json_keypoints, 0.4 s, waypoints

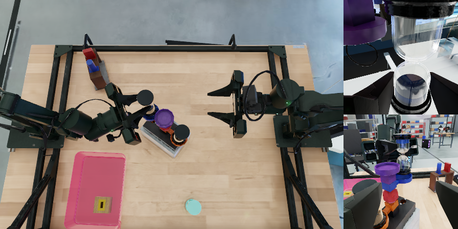R 16 -119 281, 4 100 -7, 100 -4 0, 54. L 19 71 294, 39 -88 27, 92 40 -2, 35. Camera -226 -8 932, 31 0 -95, 0 -100 -1
{"right": {"points": [11.4, -238.7, 289.6, -20.6, -117.6, 281.4, 53.3, -120.6, 281.3]}, "left": {"points": [-27.9, 176.5, 261.9, 43.9, 81.7, 293.5, -6.3, 59.8, 294.3]}}

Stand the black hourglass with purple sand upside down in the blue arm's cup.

{"right": {"points": [11.3, -238.8, 289.5, -20.6, -117.5, 281.2, 54.4, -121.0, 281.1]}, "left": {"points": [-30.0, 173.6, 256.1, 26.0, 72.1, 288.7, 7.7, 64.0, 289.0]}}
